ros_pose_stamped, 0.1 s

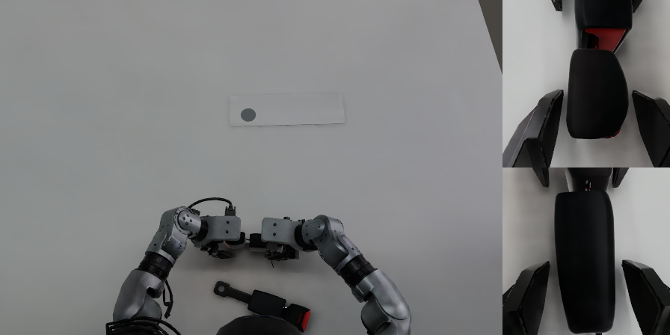R 311 -17 21, 3 63 -77, 100 -7 -2, 52. L 311 65 16, -7 -63 -78, -100 6 4, 53. Camera 75 20 1020, 39 0 -92, 1 -100 0
right_pose: {position: {x: 0.3106, y: -0.0174, z: 0.0205}, orientation: {x: -0.692, y: -0.639, z: -0.241, w: 0.235}}
right_gripper: {position: 0.0525}
left_pose: {position: {x: 0.3106, y: 0.0647, z: 0.0164}, orientation: {x: 0.649, y: -0.683, z: 0.215, w: 0.256}}
left_gripper: {position: 0.0532}

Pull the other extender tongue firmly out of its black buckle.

right_pose: {position: {x: 0.3124, y: -0.0157, z: 0.0237}, orientation: {x: -0.687, y: -0.641, z: -0.247, w: 0.237}}
right_gripper: {position: 0.0538}
left_pose: {position: {x: 0.3162, y: 0.0619, z: 0.0244}, orientation: {x: 0.644, y: -0.684, z: 0.230, w: 0.253}}
left_gripper: {position: 0.0541}
